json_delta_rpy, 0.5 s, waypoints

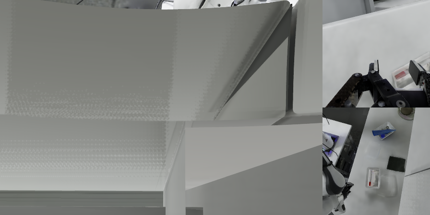R 337 460 109, -32 12 -94, -93 13 33, 53. Camera 251 711 1371, 2 -22 -97, -100 -7 0

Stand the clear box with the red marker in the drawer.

{"arm": {"position": {"x": -14.3, "y": 110.5, "z": -2.1}, "rotation": {"roll": -3.8, "pitch": -1.7, "yaw": 17.1}}}
